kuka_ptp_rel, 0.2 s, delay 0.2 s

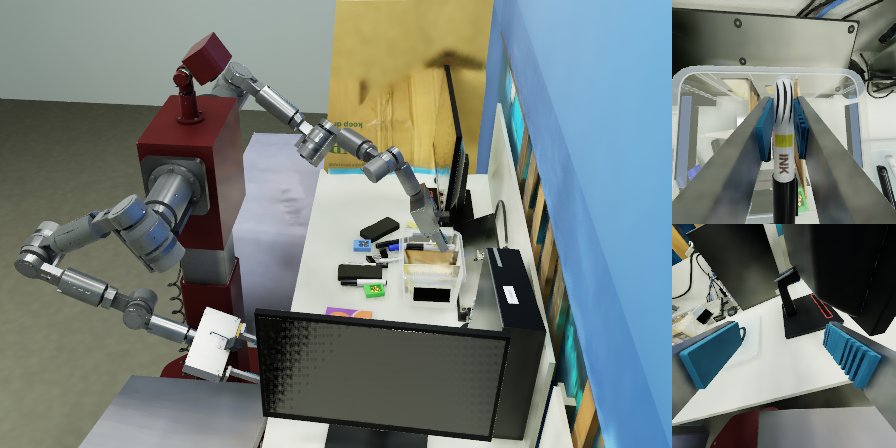R joints 32 -100 84 123 -24 3 -148, 227 -385 163, 93 0 -36, -12 -94 -32, 74. L joints -148 -106 148 -41 -20 68 -54, 632 114 157, 48 -6 -87, 1 -100 8, 17. Camera 503 -1498 1314, -9 82 -56, 99 10 0

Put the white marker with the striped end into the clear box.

L: PTP_REL {A1 1.64, A2 0.46, A3 1.05, A4 -0.48, A5 1.82, A6 -1.14, A7 -1.62}
L: GRIP(0.0)
